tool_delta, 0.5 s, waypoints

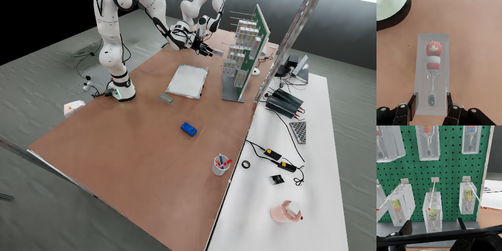R 218 580 1151, 93 35 -11, -12 0 -99, 72. L 155 816 1662, 2 93 36, 100 0 -4, 46. Camera 876, 4 80 60, 100 -6 0

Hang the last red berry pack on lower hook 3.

R500500500500500500499 L449450412498497431460
